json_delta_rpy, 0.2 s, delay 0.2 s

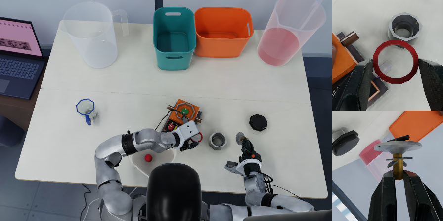R 265 -263 131, 95 -3 -32, 23 75 62, 10. L 274 -78 121, 34 -69 -64, -90 -44 0, 46. Camera -16 21 990, 41 1 -91, 5 -100 1

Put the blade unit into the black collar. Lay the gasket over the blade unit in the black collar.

{"right": {"position": {"x": 3.0, "y": 11.7, "z": -4.8}, "rotation": {"roll": -7.0, "pitch": 2.5, "yaw": 3.5}, "grip": 0.00}, "left": {"grip": 0.37}}
